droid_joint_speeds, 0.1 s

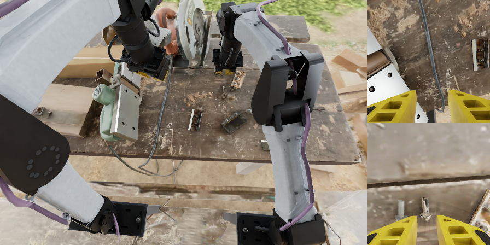R joints 15 151 141 -72 2 16, 519 -95 25, 14 0 -99, -2 -100 -1, 18. L joints -16 107 103 -78 2 1, 362 124 180, 13 -7 -99, -29 -96 3, 29. Camera 52 3 556, 42 7 -91, 8 -100 -4

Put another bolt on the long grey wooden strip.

[-0.37, -1.13, -1.96, 0.80, -0.05, -0.37, 0.80, -0.46, 0.45, 0.28, 0.19, -0.09, -0.33, 0.68]
